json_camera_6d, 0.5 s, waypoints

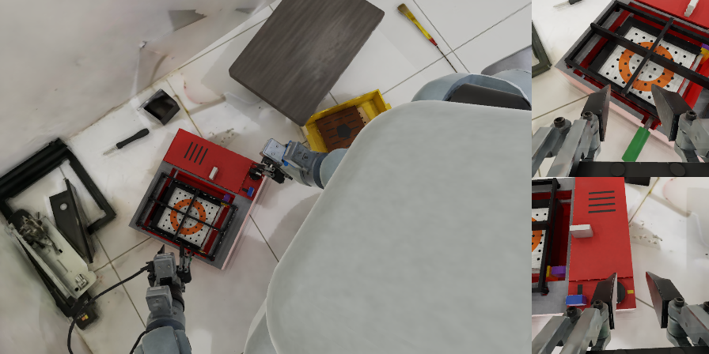R -16 -44 1068, -57 -13 81, 44 -88 17, 30. L -225 168 1025, -13 -53 84, 99 -13 7, 40. Camera 1200, 0 -20 -98
{"right": {"position": [-0.016, -0.044, 1.068], "rotation": [-0.692, -0.455, -0.560, 0.441, -0.881, 0.170], "gripper": 0.030}, "left": {"position": [-0.225, 0.168, 1.025], "rotation": [-0.074, -0.837, -0.542, 0.989, -0.133, 0.070], "gripper": 0.040}}

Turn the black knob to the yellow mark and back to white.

{"done": true}
